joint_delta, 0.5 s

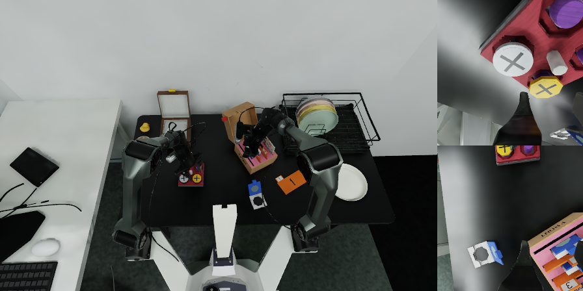R joints 18 107 -76 23 60 -75, 330 -115 195, -6 34 -94, 98 -14 -11, 49. L joints -20 128 -73 -25 54 -47, 292 108 63, -31 -26 -91, 66 -75 -1, 51. Camera -167 10 1078, 51 -2 -86, -5 -100 -1

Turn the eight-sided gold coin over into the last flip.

R500500500500500500501 L491524510477470517499
